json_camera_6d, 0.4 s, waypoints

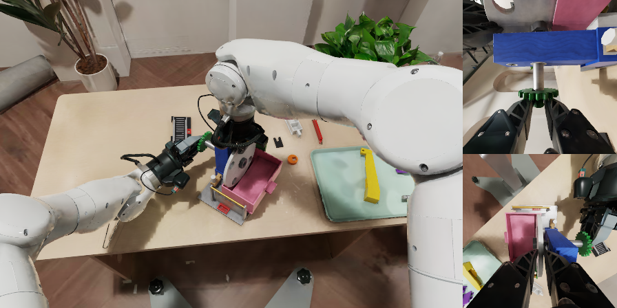R 16 -18 741, 2 52 85, -83 -46 30, 9. L -89 -40 838, 73 -59 36, 0 52 85, 16. Camera 816, 0 -53 -85
{"right": {"position": [0.016, -0.018, 0.741], "rotation": [-0.551, 0.718, -0.425, -0.834, -0.463, 0.300], "gripper": 0.009}, "left": {"position": [-0.089, -0.040, 0.838], "rotation": [0.685, 0.622, -0.379, 0.000, 0.520, 0.854], "gripper": 0.016}}

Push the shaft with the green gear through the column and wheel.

{"right": {"position": [0.016, -0.018, 0.741], "rotation": [-0.551, 0.718, -0.424, -0.834, -0.463, 0.299], "gripper": 0.000}, "left": {"position": [-0.081, -0.035, 0.835], "rotation": [0.684, 0.624, -0.379, -0.001, 0.520, 0.854], "gripper": 0.000}}
